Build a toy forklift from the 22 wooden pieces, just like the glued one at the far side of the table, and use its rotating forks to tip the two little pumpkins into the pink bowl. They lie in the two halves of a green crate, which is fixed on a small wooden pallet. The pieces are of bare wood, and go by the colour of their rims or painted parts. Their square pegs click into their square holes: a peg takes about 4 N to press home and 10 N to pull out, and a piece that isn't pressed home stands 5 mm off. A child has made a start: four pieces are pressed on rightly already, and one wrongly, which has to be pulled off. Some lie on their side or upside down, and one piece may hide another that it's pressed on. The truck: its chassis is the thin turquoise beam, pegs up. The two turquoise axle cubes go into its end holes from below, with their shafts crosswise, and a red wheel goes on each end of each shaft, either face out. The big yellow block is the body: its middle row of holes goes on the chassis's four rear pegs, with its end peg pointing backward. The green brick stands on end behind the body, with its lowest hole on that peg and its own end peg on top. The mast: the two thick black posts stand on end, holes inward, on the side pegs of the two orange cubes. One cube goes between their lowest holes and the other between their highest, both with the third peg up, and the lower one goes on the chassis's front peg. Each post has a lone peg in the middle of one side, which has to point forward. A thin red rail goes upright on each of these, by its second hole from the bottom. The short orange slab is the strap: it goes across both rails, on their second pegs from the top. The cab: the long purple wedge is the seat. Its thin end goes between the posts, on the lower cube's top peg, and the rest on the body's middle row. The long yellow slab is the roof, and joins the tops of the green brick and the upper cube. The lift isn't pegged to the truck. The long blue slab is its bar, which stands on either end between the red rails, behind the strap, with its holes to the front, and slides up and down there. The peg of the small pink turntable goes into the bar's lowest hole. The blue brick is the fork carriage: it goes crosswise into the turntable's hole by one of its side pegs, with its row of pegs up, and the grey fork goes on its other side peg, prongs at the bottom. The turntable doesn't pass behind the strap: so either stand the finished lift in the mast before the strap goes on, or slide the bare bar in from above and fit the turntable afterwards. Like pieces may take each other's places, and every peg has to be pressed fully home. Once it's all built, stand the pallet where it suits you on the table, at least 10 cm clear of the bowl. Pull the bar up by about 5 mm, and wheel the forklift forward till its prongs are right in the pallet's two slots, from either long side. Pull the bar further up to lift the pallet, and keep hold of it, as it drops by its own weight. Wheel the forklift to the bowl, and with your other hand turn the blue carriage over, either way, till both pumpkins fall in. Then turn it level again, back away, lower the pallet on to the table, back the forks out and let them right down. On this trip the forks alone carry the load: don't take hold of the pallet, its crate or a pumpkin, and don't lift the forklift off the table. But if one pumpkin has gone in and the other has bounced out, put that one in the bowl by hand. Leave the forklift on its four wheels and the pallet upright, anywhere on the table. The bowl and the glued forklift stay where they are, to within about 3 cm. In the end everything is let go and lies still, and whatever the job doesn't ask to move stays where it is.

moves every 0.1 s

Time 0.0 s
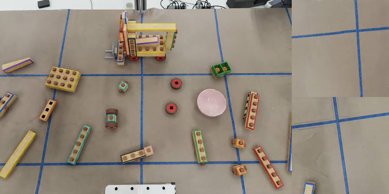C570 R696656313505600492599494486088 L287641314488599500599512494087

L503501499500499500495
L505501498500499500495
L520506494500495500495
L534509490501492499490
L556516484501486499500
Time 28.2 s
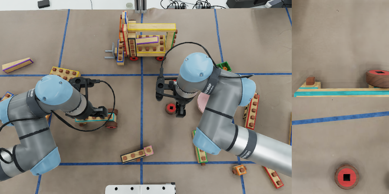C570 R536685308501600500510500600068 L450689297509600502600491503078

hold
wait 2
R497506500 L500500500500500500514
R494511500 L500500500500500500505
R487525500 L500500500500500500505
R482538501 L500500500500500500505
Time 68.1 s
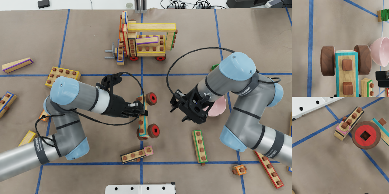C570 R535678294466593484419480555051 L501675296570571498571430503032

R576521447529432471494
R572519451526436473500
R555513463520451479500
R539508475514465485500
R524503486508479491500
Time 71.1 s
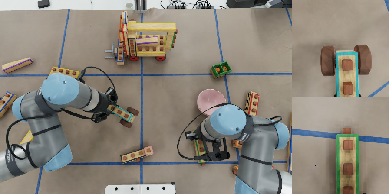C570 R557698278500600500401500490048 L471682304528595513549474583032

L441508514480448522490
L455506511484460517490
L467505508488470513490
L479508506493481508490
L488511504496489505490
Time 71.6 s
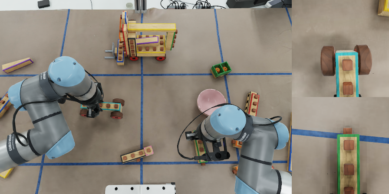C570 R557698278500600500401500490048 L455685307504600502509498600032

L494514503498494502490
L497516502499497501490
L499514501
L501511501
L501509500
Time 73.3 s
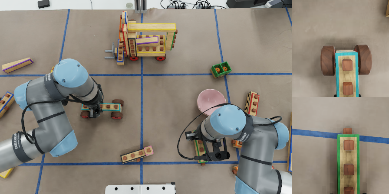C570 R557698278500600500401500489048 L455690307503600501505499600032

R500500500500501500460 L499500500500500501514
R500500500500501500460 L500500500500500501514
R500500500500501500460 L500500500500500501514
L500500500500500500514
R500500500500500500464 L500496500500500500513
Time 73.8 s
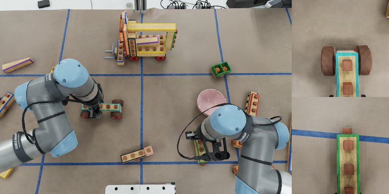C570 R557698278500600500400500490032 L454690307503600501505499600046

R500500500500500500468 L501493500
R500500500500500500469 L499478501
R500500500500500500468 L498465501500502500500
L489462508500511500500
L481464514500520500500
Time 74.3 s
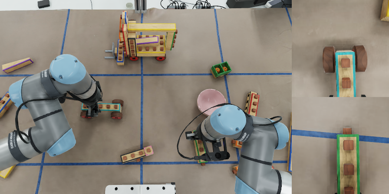C570 R557698278500600500400500490032 L454684308503600501508499600046

L465472526501539501500
L450480536501554501500
L437486546501569501537
L428489553501580501537
L422492558501586502537
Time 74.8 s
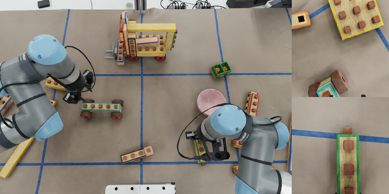C570 R557698278500600500400500490032 L440678318502600500559499581051

L417492562501592502537
L417493562501592502526
L416493562501593502512
L426494555501582501500
L435494548500571501500
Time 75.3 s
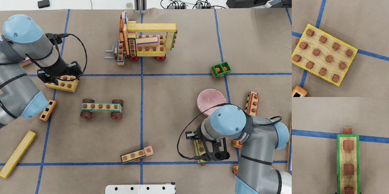C570 R557698278500600500400500490032 L421677333501600500598499519083

L450495536500554501500
L465497525500537501500
L479498514500521500500
L489499507500511500500
L494500504500505500500
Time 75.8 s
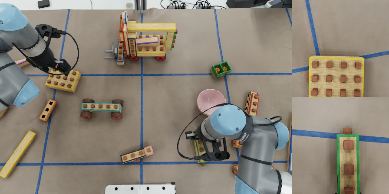C570 R557698278500600500400500490032 L411676340500600500598500481083

L496500502
L498500501
hold
hold
hold
hold
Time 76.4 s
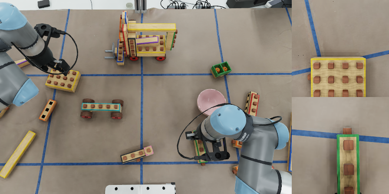C570 R557698278500600500400500490032 L410676340500600500598500479083

L501506501
L501513502
L502529505
L503544508
L504546508
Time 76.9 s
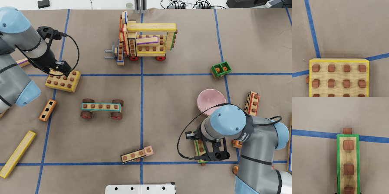C570 R557698278500600500400500490032 L410681341500600500598500480083

L503543507
L503537504
L503531502
L503523501
L503518501
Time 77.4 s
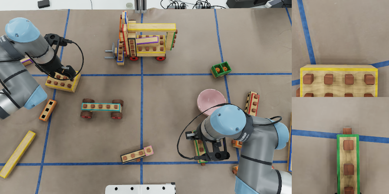C570 R557698278500600500400500490032 L410691342500600500598500480083

L502511500
L502507500
L502504500
L502502500
L502501500
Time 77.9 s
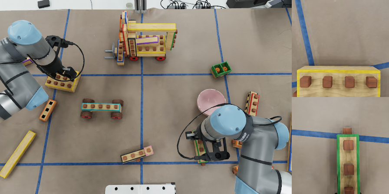C570 R557698278500600500400500490032 L410694343500600500598500480083

L502500500
L502500500
L502500500
hold
hold
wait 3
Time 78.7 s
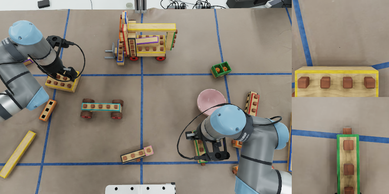C570 R557698278500600500400500490032 L411694343500600500598500479083

R500496500 L500500500500499500460
R500491500 L500500500500499500460
R499478500 L500500500500499500460
R498465501499501501490
R490457506495508504490 L500495500500500500460
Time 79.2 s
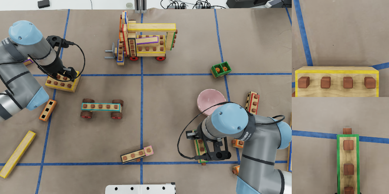C570 R556693278499600500400499491032 L411694343500600500598500480078

R481452511491515506490 L500489500500500500460
R465445520484528510490 L502477499501502500460
R451439527478538514490 L505465498502505500490
R439432534473547517490 L516455491507516500490
R432428539469552519490 L527448484511526501490
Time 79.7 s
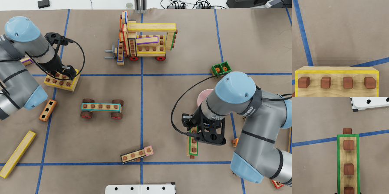C570 R546677284486598485403489522032 L413687342500600502597500475078

R427424543468556520490 L545441473519543501490
R425422545466557521490 L560437464524556502490
R426422545466557521490 L572440457528566502490
R427422544466556521490 L580445453531572503490
R437431539470549518490 L585453450533576503490
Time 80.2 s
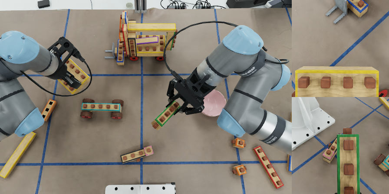C570 R523655297452584473435487575032 L431671332506597525568514428078

R444439534473544516490 L587459449534577503490
R458453526479533512490 L588464447534578502490
R471466518485523509490 L588467447534578502490
R483480511490514505490 L588472446535578502490
R491489506495507503490 L588476446535578502490
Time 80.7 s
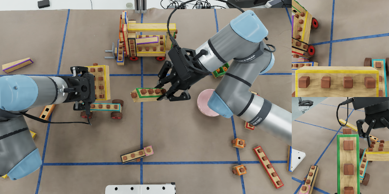C570 R512643304435572476463498593032 L455661318530586541504541409078

R495494503497504502490 L587488446535578502490
R498497501 L586499446534577502490
L577510451531569502490
L569516456527561501490
L551516467520545501490
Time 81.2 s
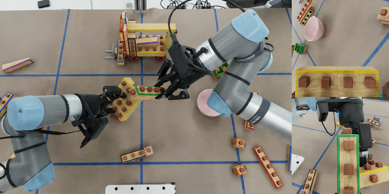C570 R510641304433570476466500594032 L480660303558574533444566450078

L536513477514532500490
L521509486509519500490
L512505492505511500490
L506502496503506500490
L503501497501503500490
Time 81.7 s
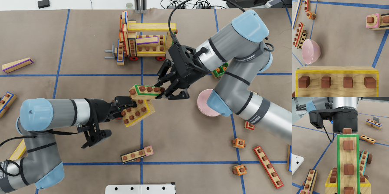C570 R510641304433570476466500594032 L489663297566571525434570474078

L501500498
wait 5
R497503499
R494506497499501499490
R492508496
R491511495
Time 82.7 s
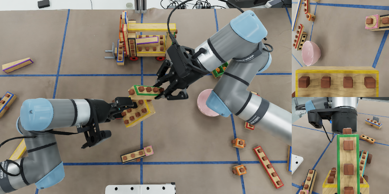C570 R510642304433570476467500594032 L489663297566571524433570475078

R493509495
R495507496
R497505497
R498503498
R499502498
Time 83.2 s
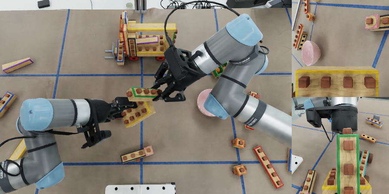C570 R508644303433571476467501594032 L489663297566571524434570475078

R499502499
hold
hold
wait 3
R499500500499499500490
hold
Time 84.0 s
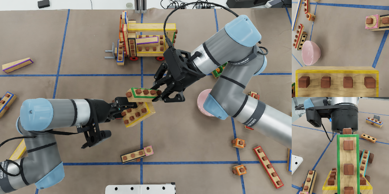C570 R508644303434571476467501594032 L489663297566571524433570475078

hold
hold
hold
hold
R499500501
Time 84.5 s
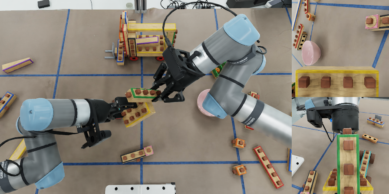C570 R508644303434570475466502594032 L489663297566571524433570475078

R498501500
R498502500
R498503499
R497503499
R497502499
R497502498
R496501499
R496501499
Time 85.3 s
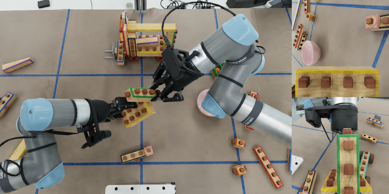C570 R507645304434571475466502594032 L489663297566571524433570475078

R496501499
R497502499
R498502498
R498503498
R498503497
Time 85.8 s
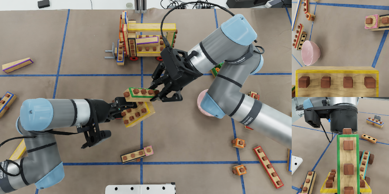C570 R506645304434571475466502594032 L489664297566571524433570475078

R499503497
R499503497
R500502497 L502498501
R500502498 L502498501
R500502498 L502498501
R500502498 L502498501
R500501498 L502498501
R500501498 L502497501
R500501498 L502497501
R501501498 L502497501
R501501498 L502497501
R501501498 L502497501
R500501498 L502497501
R500501498 L502497501
R500501498 L502497501
R501500498 L502497501
R502499499 L502497501
R502499499 L502497501
R503499499 L502498501
R503499498 L502498501
R503499498 L501498501
R503500498 L501498501
R502501497
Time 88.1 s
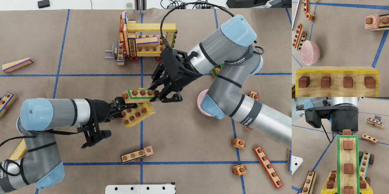C570 R506645303434570475466502594032 L489664297566571524433570475078

R502501497
R502502497
R502502497
R502502498
R502502498
R501502498
R501502498
R500503498
R500503499
R500503499
R500502499
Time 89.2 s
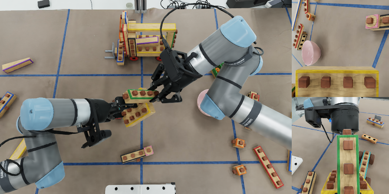C570 R506645303434570475466502594032 L489663297566571524433570475078

R501502498
R501501498
R501501498
R501501498
R501501499
R501501499
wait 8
R500502498499499501490
R499504498498499502490
R497505498498499503490
R496506497498499503490
R496506497498500503490
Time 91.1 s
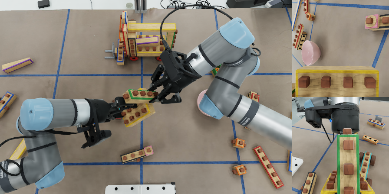C570 R505646303433569474466502594032 L489663297566571524433570475078

R496505498498500503490
R497504498
R498503499
R499502499
R499501499 L502498500
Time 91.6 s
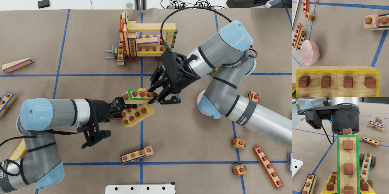C570 R505647302431567473466503594032 L489664297566571524433570475078

L502498500
L502498500
L502498500
L502498500
L502498500
L502498500
L502498500
L502498500
L502498500
L502498500
L502498500
R499501499500500500514 L502498500
R500501500500500500514 L502498500
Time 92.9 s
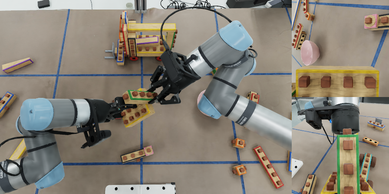C570 R505648302431567473466503594032 L489664297566571524433570475078

R500501500500500500514 L502498500
R500501500500500500514 L502498500
R502498501500500500514 L502498500
R505495503
R515486506
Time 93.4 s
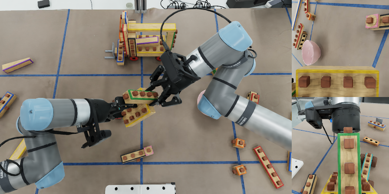C570 R505648302431567472466503594046 L489663297566571524434571475078

R525476510499501499500
R527477507494508496500 L498501499498495500490
R527480503488514492500 L495501499496490500490
R523491494478528486500 L490502500491477499490
R520500485468539480500 L483504500486466498490
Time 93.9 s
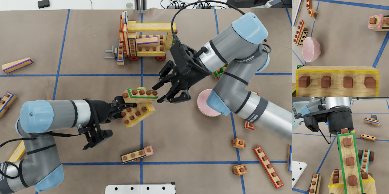C570 R512643303432569474477514596046 L488663297564571527436570467078

R517508478461551476500 L478506501481454497490
R516514472455559472500 L473507501478446496490
R515517468453565471500 L470507500476440496490
R515518467453568470500 L469507500475437496490
R515519466454570470500 L468507500474435496490
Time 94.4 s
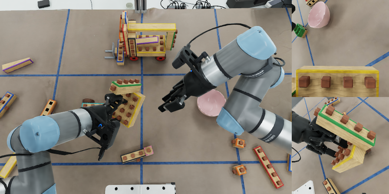C570 R516647295439577480541552575046 L481665298548578541469559425078

R515519465456571470500 L467507499474435496490
R516520465458572470500 L468506499474434496490
R516519465461573471500 L468506499474434496490
R516519465464574471500 L468506498474434496490
R516519465467575472500 L468506498474434496490
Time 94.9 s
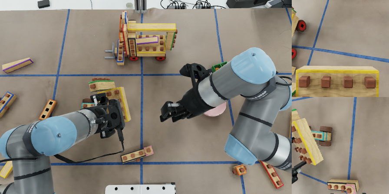C570 R521653284452587485588548498046 L472667297522588541530534411078

R516519465470576473500 L468506498473433496490
R516519465473576473500 L468506498473433496490
R516519466477575474500 L468505498473433497490
R516518467480573475500 L468505498473433497490
R514516471485564479500 L469506498474436497490
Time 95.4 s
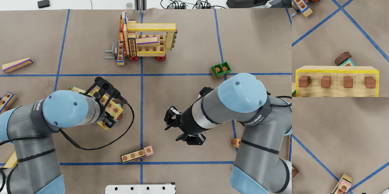C570 R525659274470595491565514425046 L463669297503597523583510445078

R512513475489555482500 L471506498475438497490
R508508482493540487500 L476505498479448498490
R505505488496527491500 L481504498482457498490
R503502493498516495500 L487503499488471499490
R501500497499508497500 L491502500492481499490
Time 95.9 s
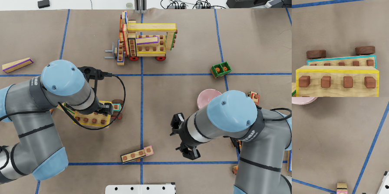C570 R528662269480598494532500405046 L456670296499600503599501490078

R501499499500504499500 L495501500496490500490
L497501501498495500490
L498501500
L498501501
L498501500
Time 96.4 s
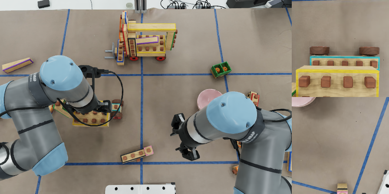C570 R528662269480598494528500404046 L455670296500600499600500498078

L499501500
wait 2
L499501501
L499501502
L500503506
L500505510
L501507516
L502509521
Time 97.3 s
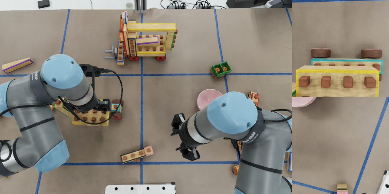C570 R528662269480598494529500404046 L455671297499600499600501498078

L502510524499500499490
L502511526
L502510524
L502508521
L502505516
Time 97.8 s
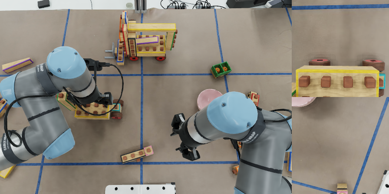C570 R528662269480598494529500404046 L454675305499600498600501499078

L502503511
L502501506
L502500503
L502499502
L502499501
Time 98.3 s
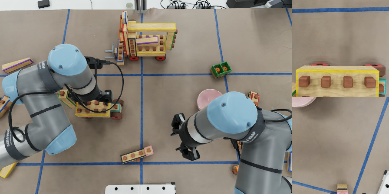C570 R528662269480598494529500404046 L455676307500600498600500499078

L502499501
L502499500
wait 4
L500501500501500501490
L500502499502500502490
L500502499
